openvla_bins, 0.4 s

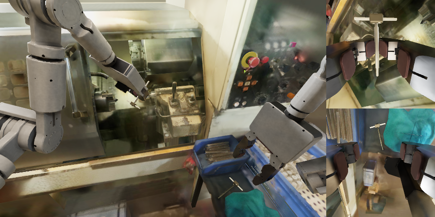R 336 236 620, -11 76 64, 29 64 -71, 101. L -105 -59 713, 18 29 94, -81 -50 31, 18. Base. Camera 797, 0 -80 -60

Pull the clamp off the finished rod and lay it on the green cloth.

128 128 128 128 128 128 255 129 129 123 128 127 122 45 128 128 128
